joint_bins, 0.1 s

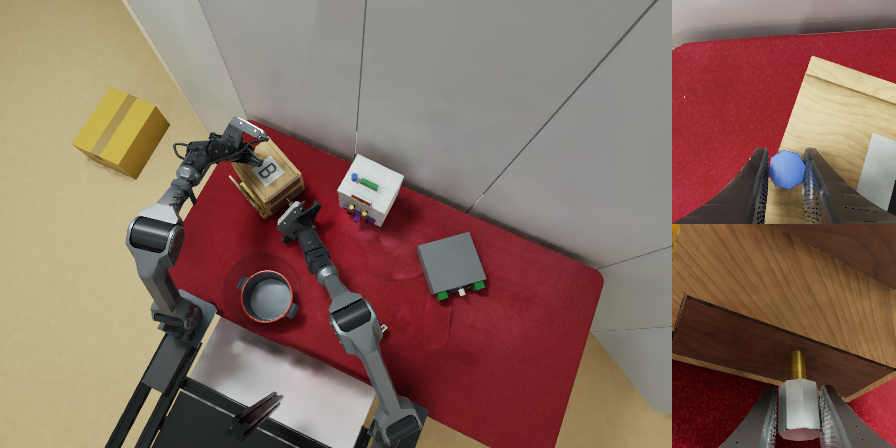R joints 52 147 -95 10 -21 -45, 413 195 38, 60 67 -42, 77 -37 51, 19. L joints 13 111 -81 -19 33 30, 487 364 152, 54 -5 -84, -9 -100 -1, 16. Camera 99 -110 1290, 24 13 -96, 42 -91 -1

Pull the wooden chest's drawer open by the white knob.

128 128 128 128 128 128 14 128 129 129 127 126 129 9
